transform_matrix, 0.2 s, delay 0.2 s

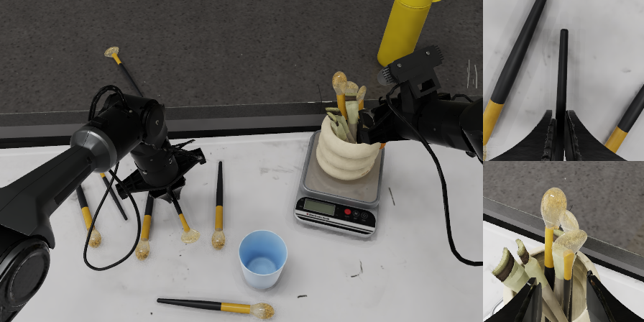R 476 -233 190, 72 32 -62, 43 -90 3, 33. L 426 99 54, 7 -10 -99, 38 -92 12, 6. Camera 8 -8 717, 59 -2 -81, -4 -100 0
right matrix: 0.546 0.433 0.718 0.476 0.290 -0.901 0.323 -0.233 0.786 0.032 -0.617 0.190; gripper: 0.033
left matrix: 0.922 0.381 0.074 0.426 0.387 -0.917 -0.096 0.099 0.031 0.117 -0.993 0.054; gripper: 0.006

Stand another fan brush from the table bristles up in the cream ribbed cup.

right matrix: 0.629 0.409 0.661 0.424 0.224 -0.910 0.349 -0.216 0.744 -0.071 -0.664 0.216; gripper: 0.038
left matrix: 0.800 0.589 0.116 0.442 0.600 -0.777 -0.191 0.099 -0.022 0.222 -0.975 0.076; gripper: 0.000
